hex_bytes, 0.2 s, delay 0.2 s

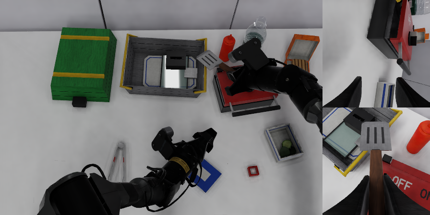R 186 769 458, -40 74 54, 81 1 59, 14. L 120 846 313, 58 42 70, 37 -90 24, 35. Camera 924, 0 90 43, 100 0 0

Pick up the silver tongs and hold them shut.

8AA78B9438D2821720FFF84C76673989D810906A26
